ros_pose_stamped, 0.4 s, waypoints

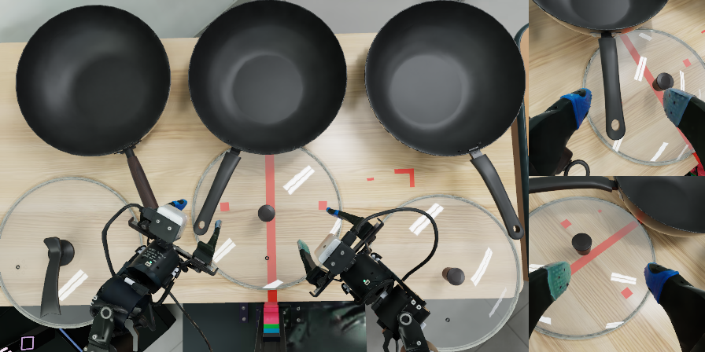R 261 -88 165, 61 55 -57, 73 -67 13, 67. L 288 114 180, 62 -45 -64, -49 -86 12, 67. Camera 294 -9 851, 9 1 -100, -2 -100 -2
right_pose: {position: {x: 0.2610, y: -0.0876, z: 0.1646}, orientation: {x: -0.800, y: -0.385, z: -0.442, w: 0.130}}
right_gripper: {position: 0.0675}
left_pose: {position: {x: 0.2883, y: 0.1144, z: 0.1805}, orientation: {x: 0.882, y: -0.209, z: 0.391, w: 0.160}}
left_gripper: {position: 0.0669}

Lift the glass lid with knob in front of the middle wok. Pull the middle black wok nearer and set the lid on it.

right_pose: {position: {x: 0.2795, y: -0.0160, z: 0.0985}, orientation: {x: -0.806, y: -0.455, z: -0.332, w: 0.184}}
right_gripper: {position: 0.0663}
left_pose: {position: {x: 0.3433, y: 0.1023, z: 0.1330}, orientation: {x: 0.955, y: -0.186, z: 0.193, w: 0.129}}
left_gripper: {position: 0.0665}
